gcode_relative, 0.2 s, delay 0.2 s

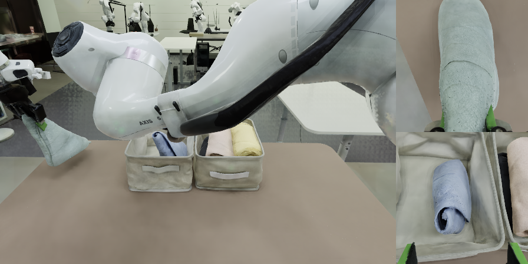R 487 103 248, 63 -23 -74, -6 -97 25, 86. L 564 497 198, 26 -14 -95, -34 -94 4, 30. Camera -111 -30 556, 87 1 -49, 2 -100 1

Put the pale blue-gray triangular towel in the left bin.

T1 G91 G1 X-5.9 Y-56.7 Z2.8 A2.8 B1.0 C2.2 S86.6
T2 G91 G1 X-7.4 Y-41.8 Z31.4 A-1.4 B-3.5 C2.3 S0.0
